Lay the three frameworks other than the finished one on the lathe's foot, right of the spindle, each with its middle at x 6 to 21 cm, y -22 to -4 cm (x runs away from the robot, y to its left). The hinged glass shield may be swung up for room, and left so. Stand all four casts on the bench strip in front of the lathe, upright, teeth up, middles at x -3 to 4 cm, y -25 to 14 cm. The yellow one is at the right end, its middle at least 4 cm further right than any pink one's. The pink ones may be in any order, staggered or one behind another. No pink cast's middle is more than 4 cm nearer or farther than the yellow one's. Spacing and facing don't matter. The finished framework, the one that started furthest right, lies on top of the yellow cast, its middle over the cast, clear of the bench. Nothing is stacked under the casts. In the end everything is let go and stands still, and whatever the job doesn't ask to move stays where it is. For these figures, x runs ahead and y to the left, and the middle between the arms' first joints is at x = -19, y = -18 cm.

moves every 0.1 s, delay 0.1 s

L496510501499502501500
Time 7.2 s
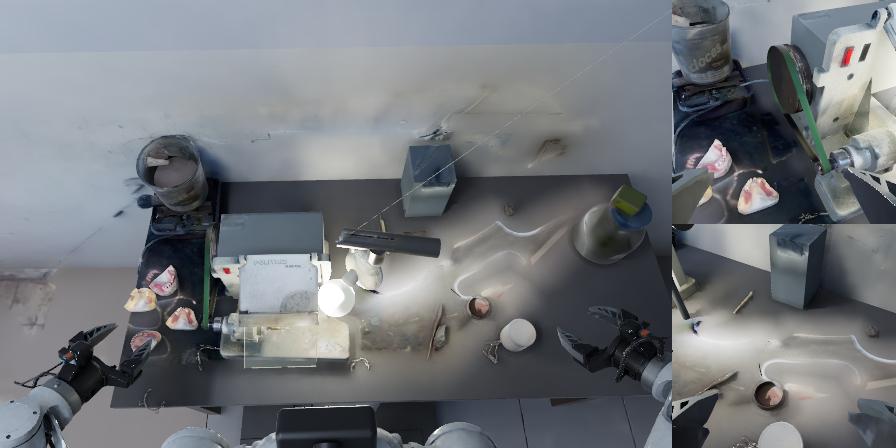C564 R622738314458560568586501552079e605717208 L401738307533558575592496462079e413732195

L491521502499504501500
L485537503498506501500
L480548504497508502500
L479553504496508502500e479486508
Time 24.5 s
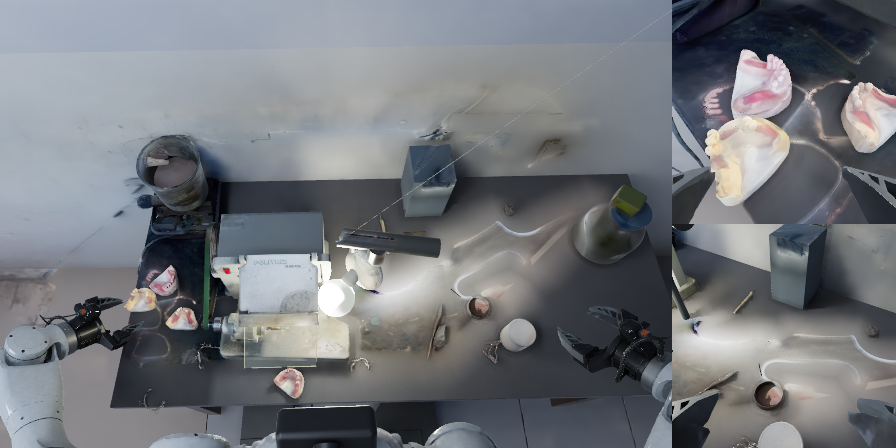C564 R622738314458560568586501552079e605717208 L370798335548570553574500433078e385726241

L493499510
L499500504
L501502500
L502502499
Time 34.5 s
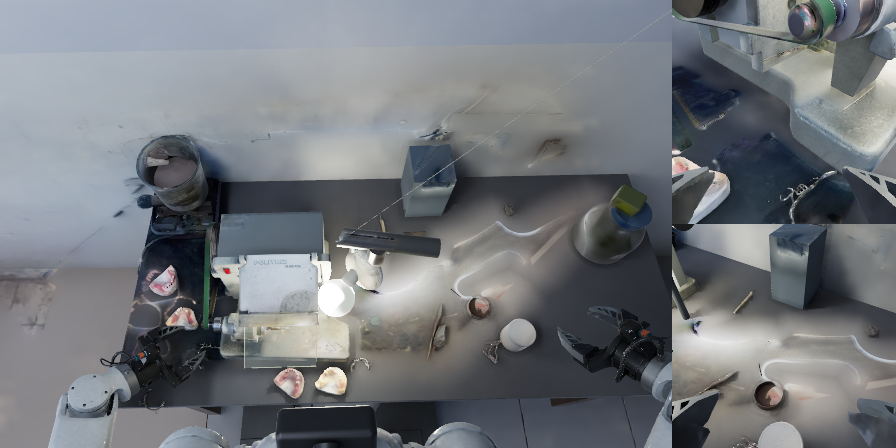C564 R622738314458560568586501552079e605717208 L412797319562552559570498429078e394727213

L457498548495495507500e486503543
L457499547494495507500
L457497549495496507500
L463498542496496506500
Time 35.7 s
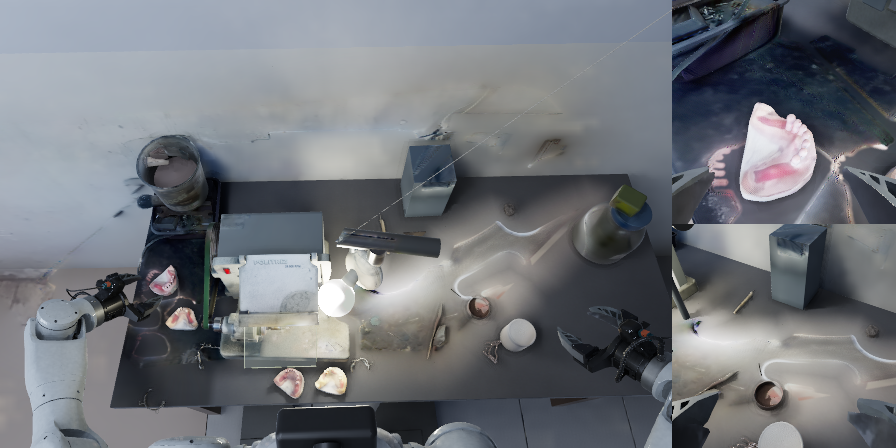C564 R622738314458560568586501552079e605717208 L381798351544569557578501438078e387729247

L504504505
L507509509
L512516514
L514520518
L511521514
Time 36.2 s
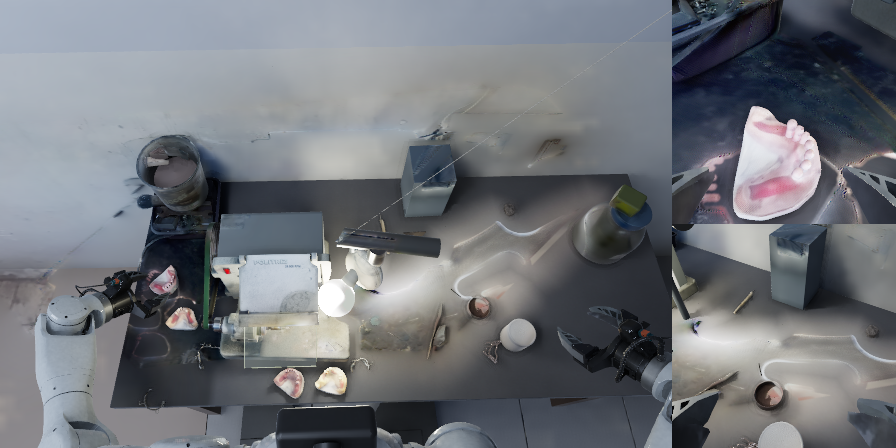C564 R622738314458560568586501552079e605717208 L385803355544570556578501438078e389732250

L505519508
L500514503
L500509502
L499504501500500500460
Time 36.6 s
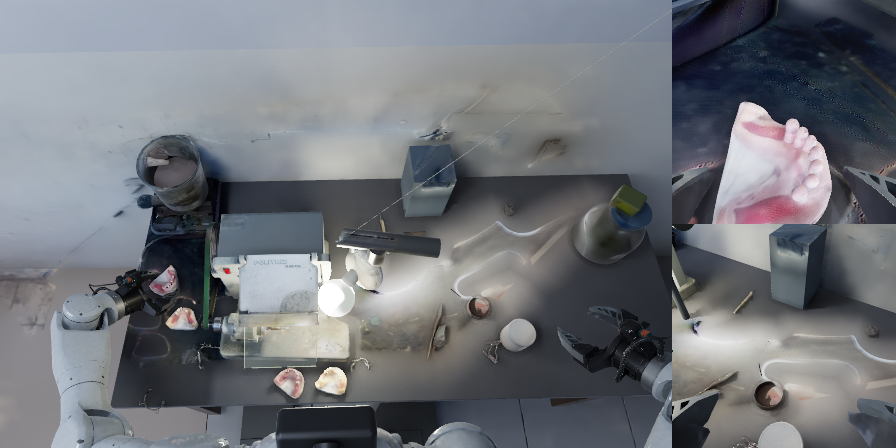C564 R622738314458560568586501552079e605717208 L387810358545569557578500438078e393736255

L500502501500500500460
L500500500500500500460
L500500500500500500460
L500500500500500500460
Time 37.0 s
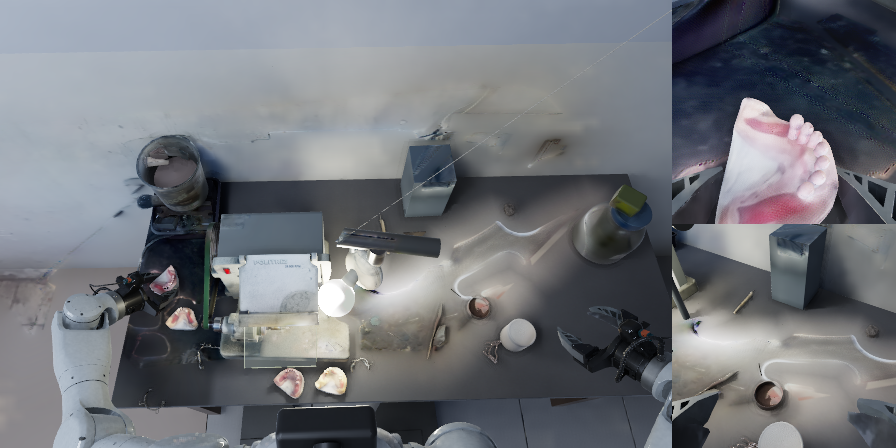C564 R622738314458560568586501552079e605717208 L387811358545569557578500438062e393736256

L500500500500500500460
L499489498
L497478497
L493468492
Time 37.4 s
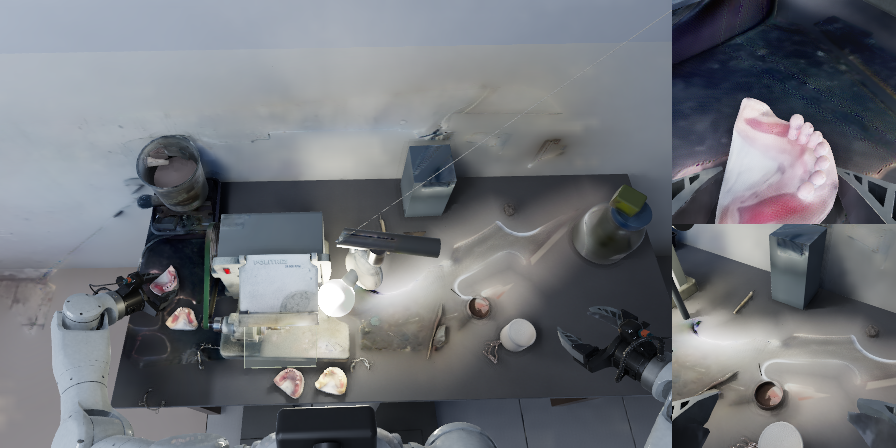C564 R622738314458560568586501552079e605717208 L387807357545570556578500438062e391734253

L493464486
L510476473
L527489464501499500490
L541500454
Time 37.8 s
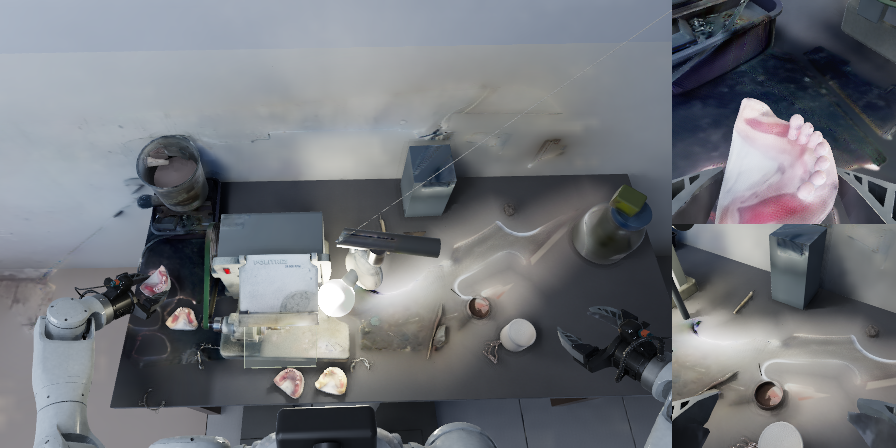C564 R622738314458560568586501552079e605717208 L388797350544568558579501439062e387728242

L542500453499500500490
L543499454500499499490e512499447
L544499454e519504448
L543498456501499499490
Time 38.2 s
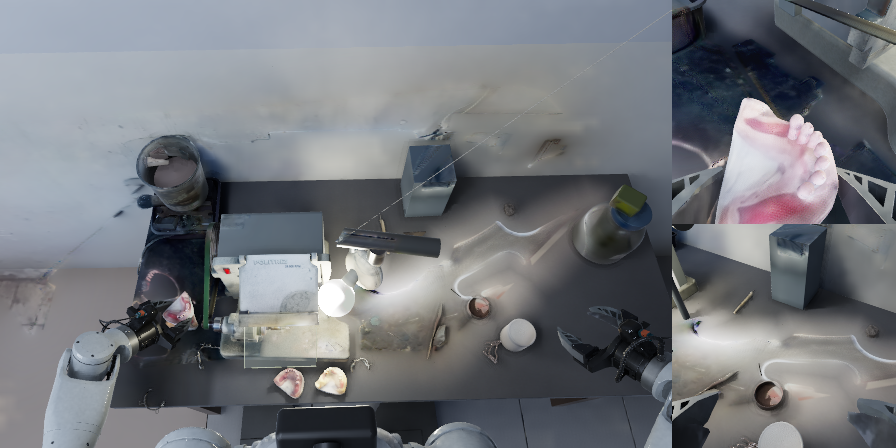C564 R622738314458560568586501552079e605717208 L406797332544568558580500440062e390725220

L542497457
L543498456501499499490
L543498456501498499490
L544498456
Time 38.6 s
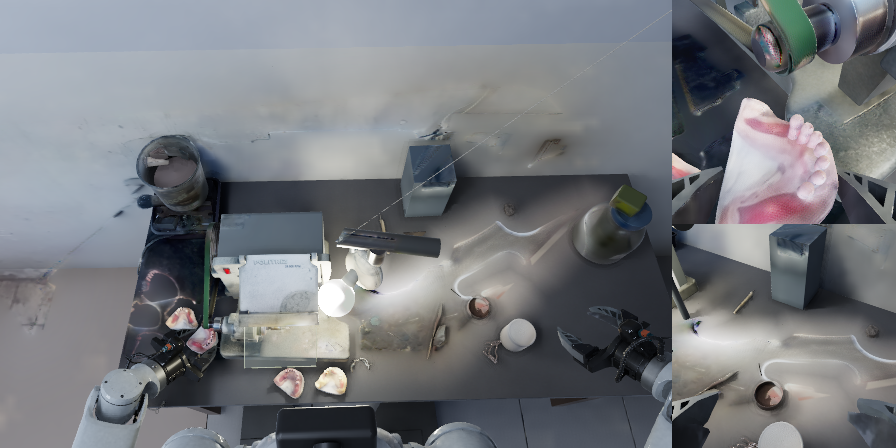C564 R622738314458560568586501552079e605717208 L423797315543567561581501442062e400724201

L544498456500499499490
L545499456500498498490
L545499455
L538506465e530487475
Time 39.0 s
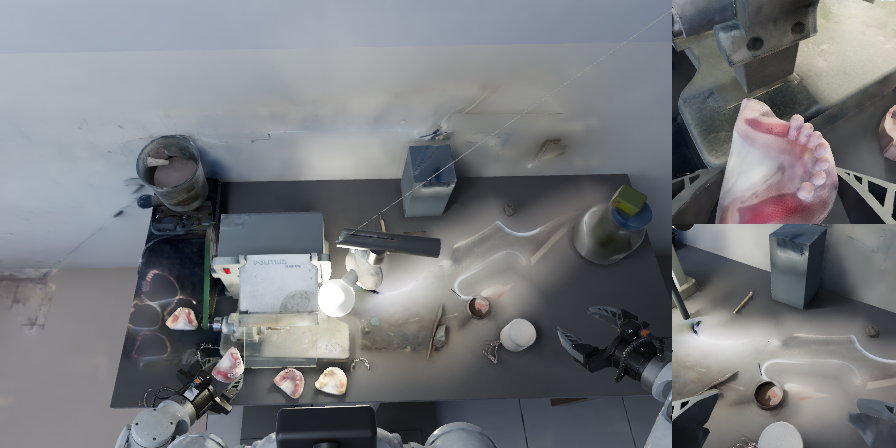C564 R622738314458560568586501552079e605717208 L441797298541566562583501444062e411717187

L531512475499499500490e526498484
L518516490498499500490
L511518499497500500490
L503516504
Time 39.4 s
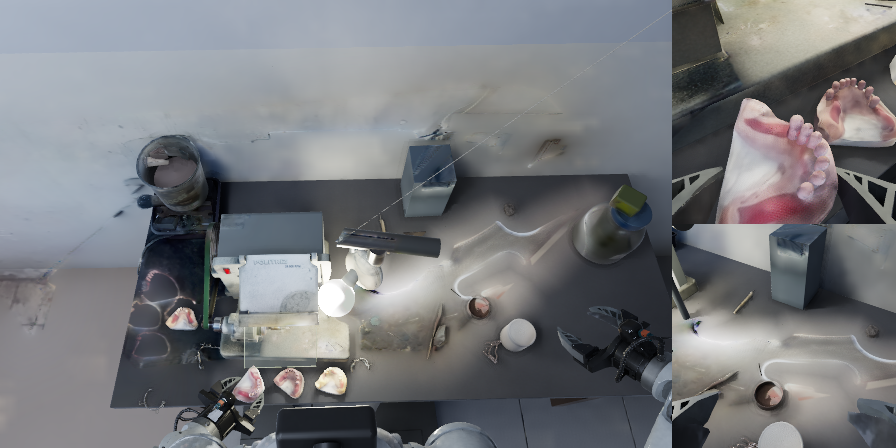C564 R622738314458560568586501552079e605717208 L451802289541568561583500445062e419716182

L503511504499500501490
L501506503e504508501
L501501502e504504500
hold
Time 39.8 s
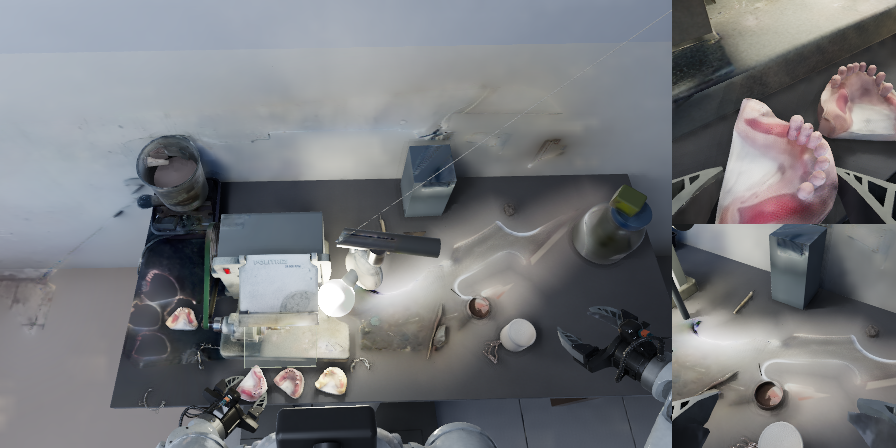C564 R622738314458560568586501552079e605717208 L452806290540570560583500445062e419720183

hold
hold
L499506500
L499513501
L500511500
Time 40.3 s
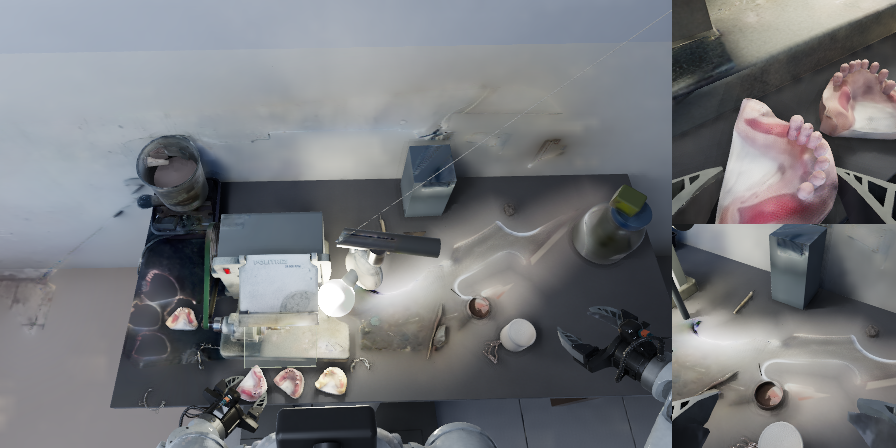C564 R622738314458560568586501552079e605717208 L452808290540570560583500445062e420721183

L500506501
L500502501500500500514
L500501500500500500513
L500501500500500500511
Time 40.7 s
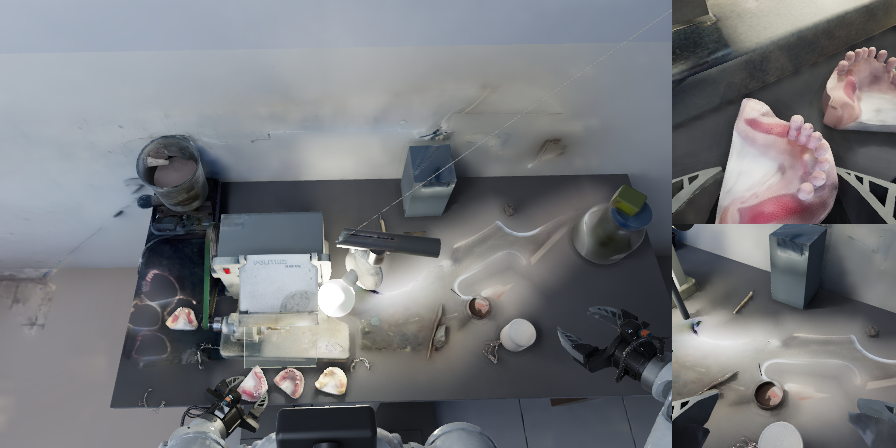C564 R622738314458560568586501552079e605717208 L452810290540570560583500445067e420722184

hold
hold
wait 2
L499489498
L498478496501500499500
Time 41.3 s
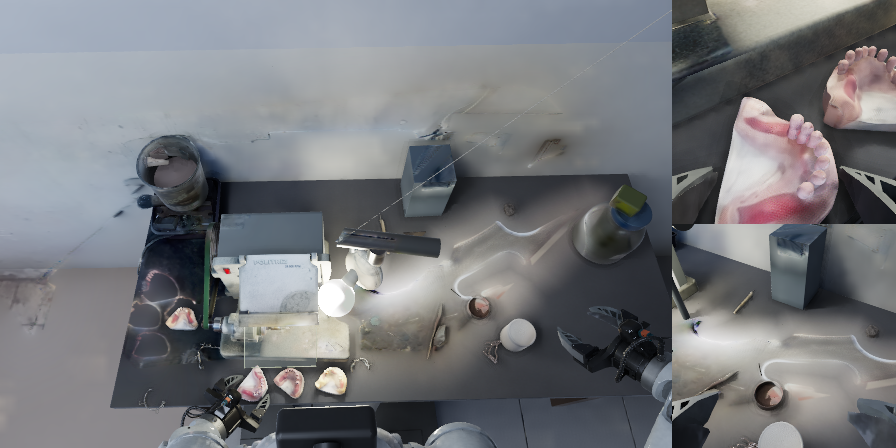C564 R622738314458560568586501552079e605717208 L452810290540570560584500445074e420721184

L492469492504500497500
L487467488506500496500
L469480486503497498493
L454492488501495500493e520490488
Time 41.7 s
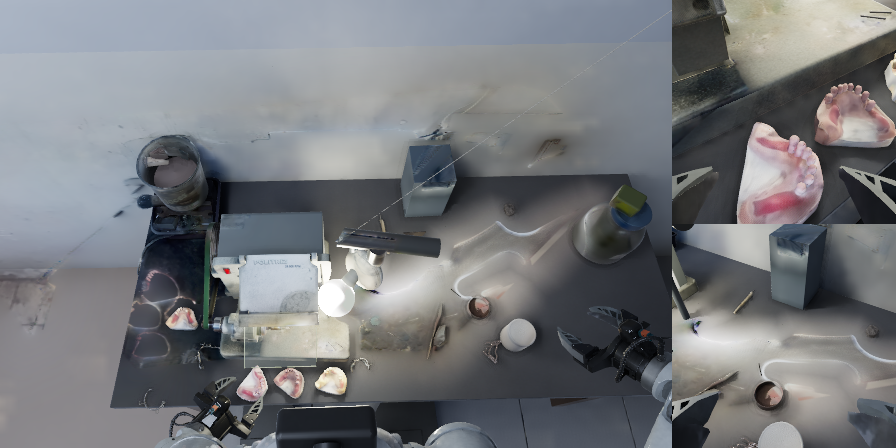C564 R622738314458560568586501552079e605717208 L448798287543563564584499445072e421713180

L444501490499494502489e522502492
L440502494499492502492
L439502494499492502488
L440503492498493502492e505512502
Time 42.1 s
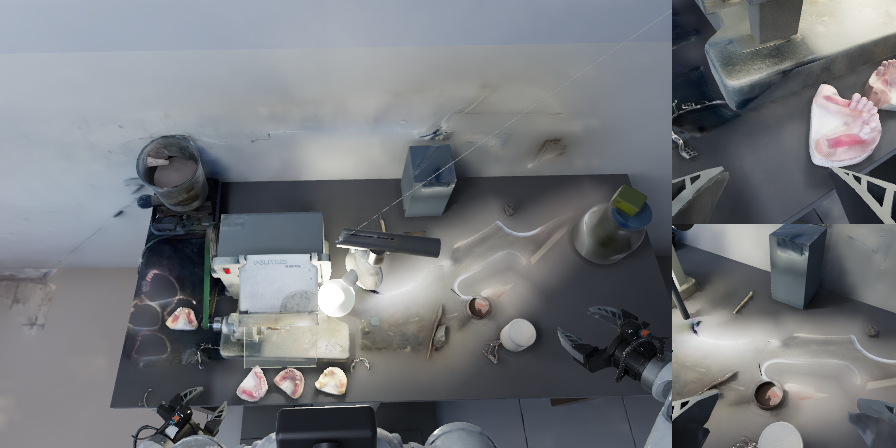C564 R622738314458560568586501552079e605717208 L427798283537564567588499453059e426711177

L441502493498494502489e506518504
L439501495499492502492
L439502494499492502488
L441502493499493501491
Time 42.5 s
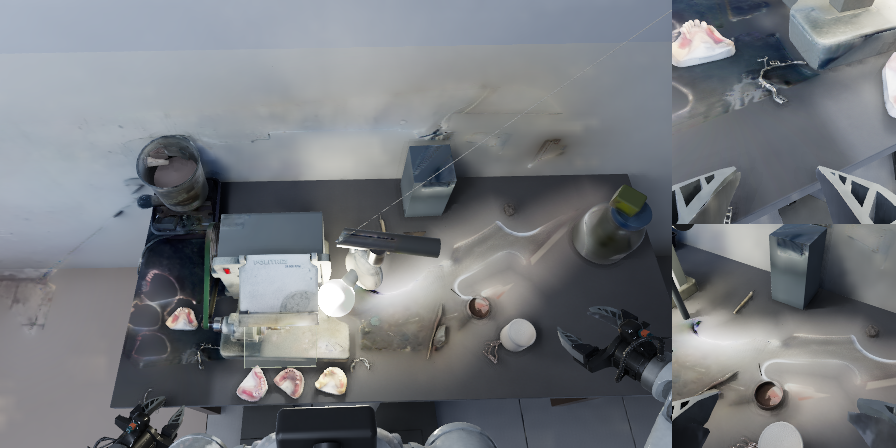C564 R622738314458560568586501552079e605717208 L403799279529567569592499461044e426716179

L450501494499494501491e492514509
L457501495499495501495e494514509
L469500498500496501495
L477500499
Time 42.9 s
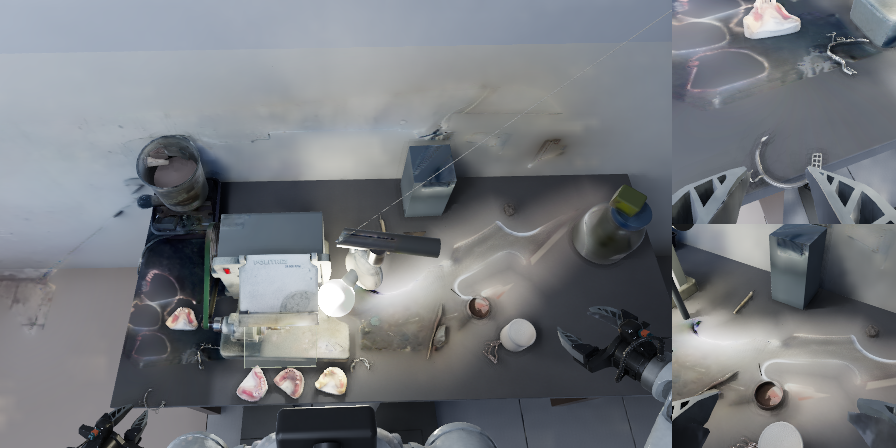C564 R622738314458560568586501552079e605717208 L385800276523568570595500469033e422720182

L489499500
L496499500
hold
hold
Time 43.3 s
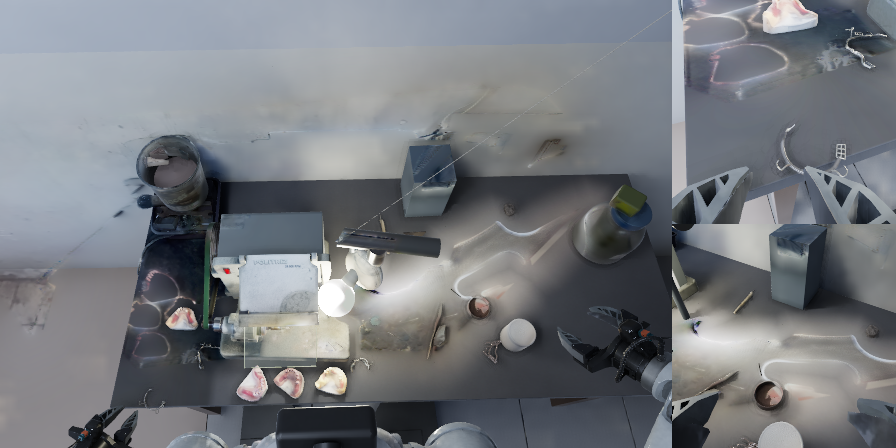C564 R622738314458560568586501552079e605717208 L381800276522568570595500470031e419721184

L502503506500502500500
L505507512500504500500
L510513520500508500500
L512518525500511500500
L510520520500508500500
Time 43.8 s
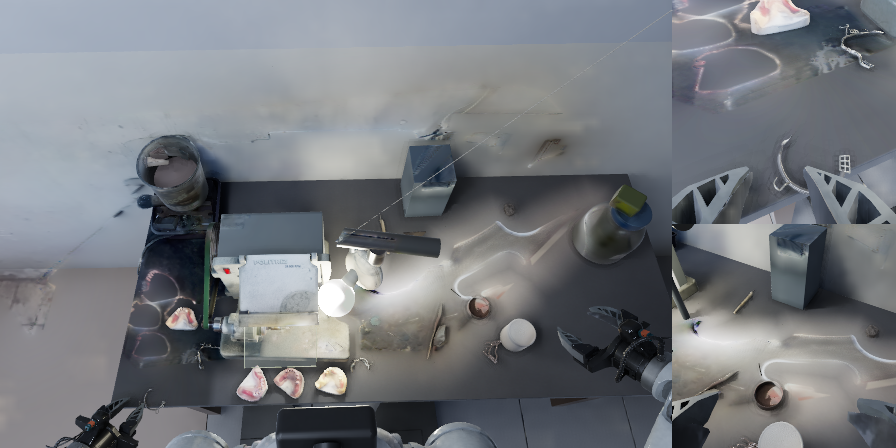C564 R622738314458560568586501552079e605717208 L383804282528568568592500462031e416723187

L506520512500503499500
L503516505
L501510502
L500505500500500500470
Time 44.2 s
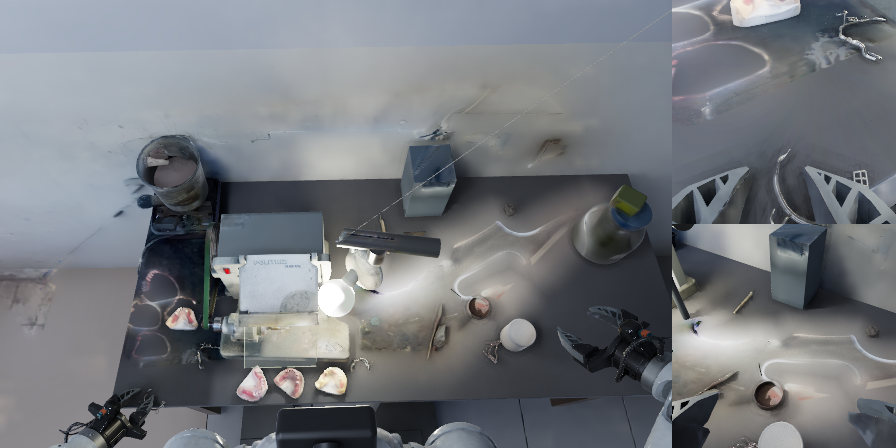C564 R622738314458560568586501552079e605717208 L385810286531568566590500457031e412727192

L500502500500500500470
L500502500499500501484
L500502499
L500502499
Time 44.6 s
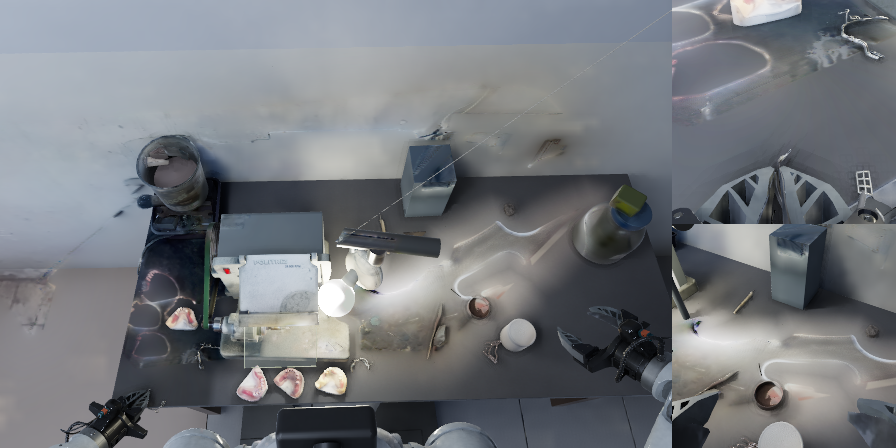C564 R622738314458560568586501552079e605717208 L385811287531568567590500457002e412728192

L500502498
L500502498
L500502498
L500502498
L500502498
L500502498
L500502498
L500502498
L500502498
L500502498
L500495498
L500487498
L500484500
L500486503
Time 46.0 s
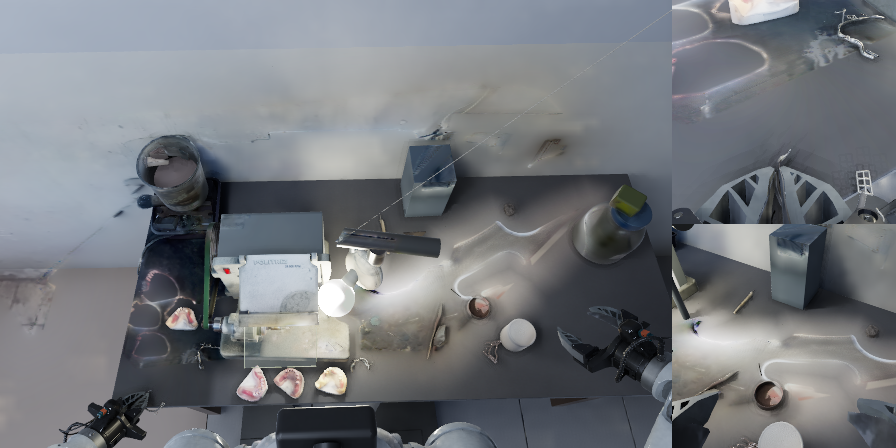C564 R622738314458560568586501552079e605717208 L385809286531569565590500457002e412726191

L500492502
L500495502
L500496502
L500496503
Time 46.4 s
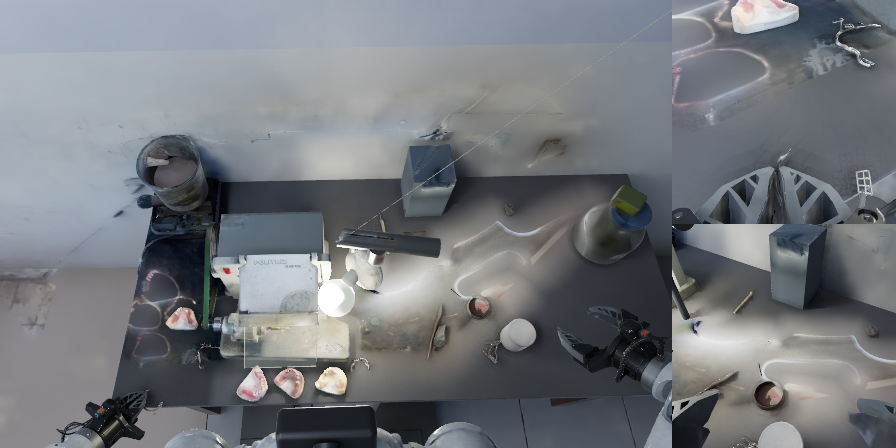C564 R622738314458560568586501552079e605717208 L385807286531569565590500457002e412725190

L500497502
L500498502
L500498501
hold
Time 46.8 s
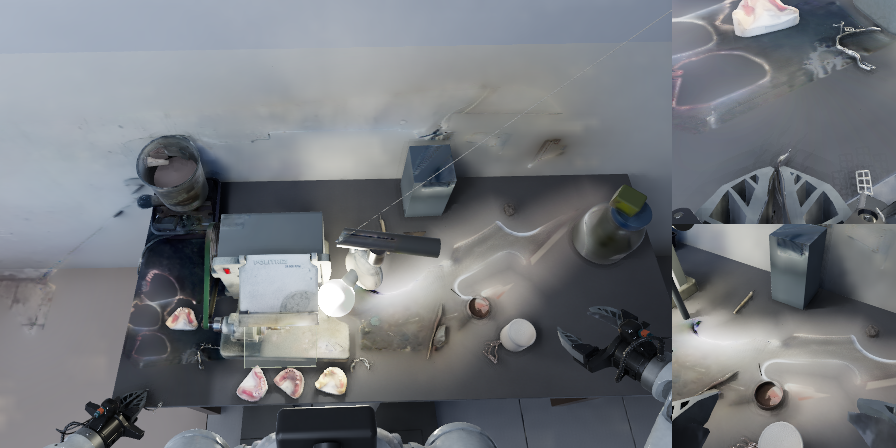C564 R622738314458560568586501552079e605717208 L385806286531569566590500457002e412725190

hold
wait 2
L499490498
L498479496
L502478493501500500500
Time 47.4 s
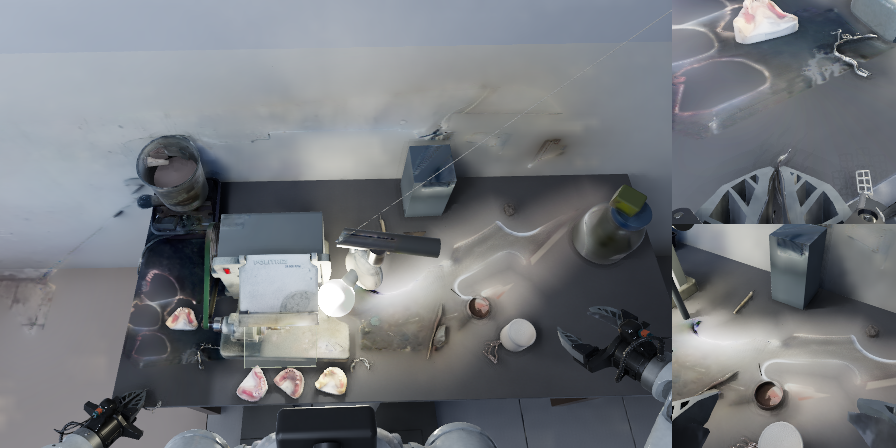C564 R622738314458560568586501552079e605717208 L385803286531568566590500457002e413724189

L507481491502500499500
L528490503503499498500
L546496517505498498500
L558499521506499497500
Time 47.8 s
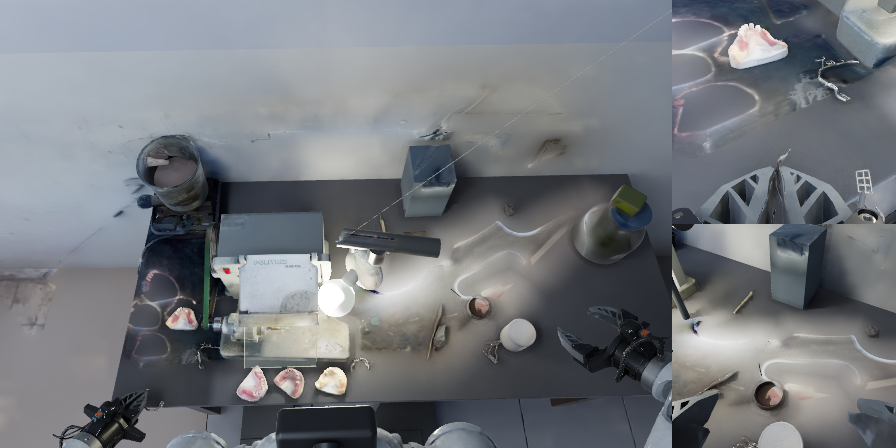C564 R622738314458560568586501552079e605717208 L392797286531565569591500459002e418722185

L558499521506499497500
L559499518506498497500
L559499516506498497500
L560499512505499496500
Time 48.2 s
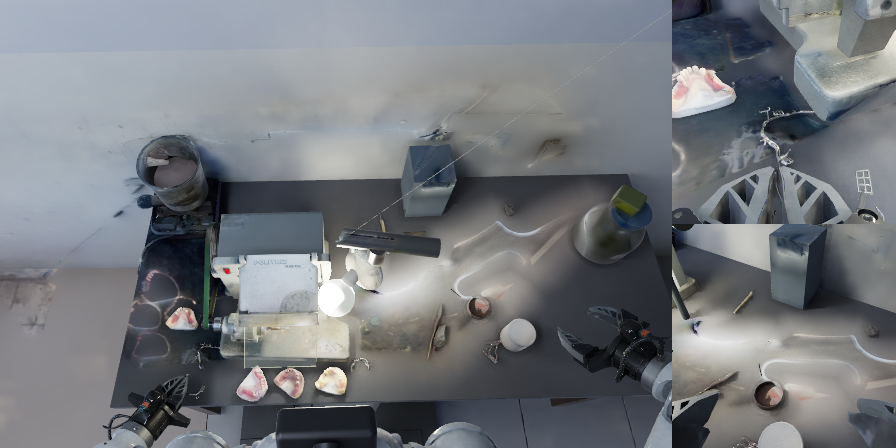C564 R622738314458560568586501552079e605717208 L415797294530558576592501462002e430725182

L561498510506499496500
L561498507506498497500e537502494
L562499504505498496500e539499494
L562498503506498496500
